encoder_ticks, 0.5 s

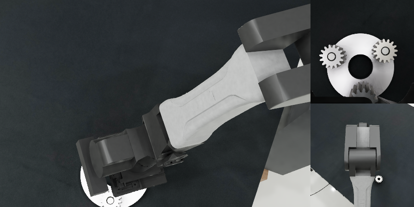R joints 38 128 69 -11 0 0, 319 246 32, 28 20 -94, 61 -79 1, 57. Camera 258 347 916, 9 -24 -97, -94 -34 0
2479,3506,2834,1925,2052,2050,57

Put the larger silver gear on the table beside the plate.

2475,3427,2829,1912,2051,2049,34
